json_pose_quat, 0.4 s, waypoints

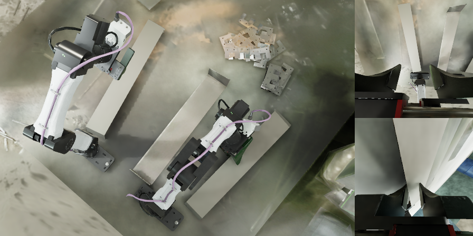R 321 -284 41, -7 -63 -77, -8 -77 64, 30. L 274 220 325, 50 2 -87, 1 -100 -2, 87. Camera 98 -190 1333, 16 13 -98, 63 -78 0
{"right": {"position": [0.321, -0.284, 0.041], "rotation": [0.337, 0.940, -0.050, -0.019], "gripper": 0.030}, "left": {"position": [0.274, 0.220, 0.325], "rotation": [0.011, -0.966, -0.004, -0.259], "gripper": 0.087}}

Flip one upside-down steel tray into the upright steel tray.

{"right": {"position": [0.318, -0.310, 0.074], "rotation": [0.343, 0.938, -0.050, -0.019], "gripper": 0.010}}
